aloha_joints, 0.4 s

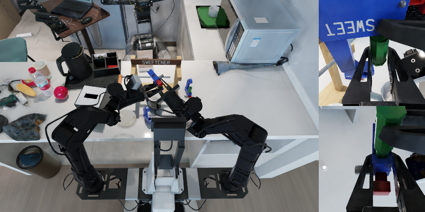R joints 55 104 -51 -71 -17 152, 303 26 357, 75 60 28, -50 79 -35, 21. L joints -33 99 -44 -65 -36 -2, 315 24 312, 38 -92 11, -92 -39 -2, 18. Camera -172 32 904, 55 -2 -84, -1 -100 1
[-0.571, 1.734, -0.764, -1.137, -0.623, -0.038, 0.18, 0.964, 1.811, -0.885, -1.237, -0.290, 2.653, 0.21]

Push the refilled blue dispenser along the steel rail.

[-0.566, 1.651, -0.848, -0.986, -0.620, -0.033, 0.00, 0.966, 1.809, -0.886, -1.234, -0.291, 2.651, 0.00]
